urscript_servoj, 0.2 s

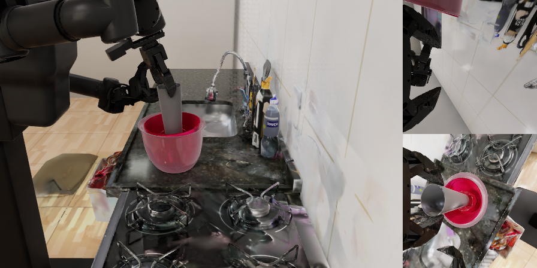R joints -106 -26 96 -121 14 -18 77, 347 44 373, 29 11 -95, -43 90 -3, 76. L joints 38 23 17 -112 125 50 -40, 314 215 399, 71 -45 54, -25 56 79, 95. Camera 457 -1094 747, -1 91 -41, 100 1 0
servoj([-1.8486, -0.4489, 1.6798, -2.1120, 0.2486, -0.3099, 1.3512]) # right
rq_move(51) # right
servoj([0.6701, 0.3953, 0.2897, -1.9633, 2.1805, 0.8805, -0.6973]) # left
rq_move(0) # left

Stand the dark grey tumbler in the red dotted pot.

servoj([-1.8231, -0.4426, 1.7043, -2.1145, 0.2874, -0.2964, 1.3358]) # right
rq_move(162) # right
